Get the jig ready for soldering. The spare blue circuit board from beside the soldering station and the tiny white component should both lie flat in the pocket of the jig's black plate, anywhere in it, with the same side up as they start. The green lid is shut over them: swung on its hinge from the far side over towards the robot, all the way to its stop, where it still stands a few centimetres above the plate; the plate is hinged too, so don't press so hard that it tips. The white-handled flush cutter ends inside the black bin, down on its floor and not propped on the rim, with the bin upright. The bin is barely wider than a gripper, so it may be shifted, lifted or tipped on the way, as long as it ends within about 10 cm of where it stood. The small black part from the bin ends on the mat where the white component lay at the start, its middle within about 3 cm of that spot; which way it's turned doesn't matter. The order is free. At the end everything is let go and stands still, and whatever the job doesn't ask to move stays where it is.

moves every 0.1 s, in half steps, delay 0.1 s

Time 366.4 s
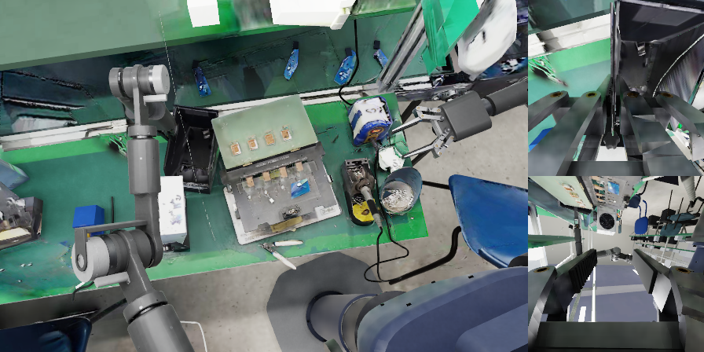C575 R574737325408510462539511408053e710747304 L439785345509600504600491495004e443717264

L483502486500468500500
L483502484500468500500
L484502480500468500500
L486502479500468500500
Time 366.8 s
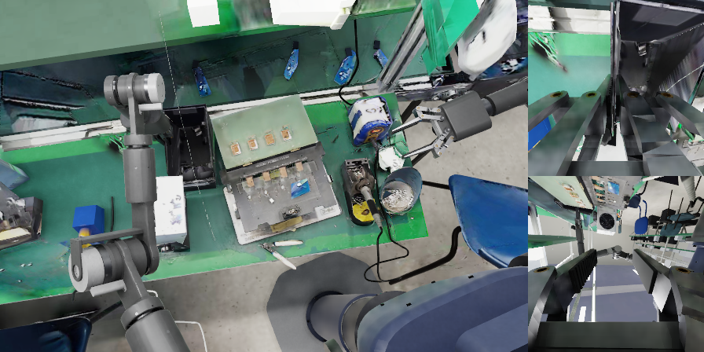C575 R574737325408510462539511408053e710747304 L436785343507600506598491520004e441721261

L487502477500468500500
L489502476500468500500
L494502485500482500500
L497502490500492500500
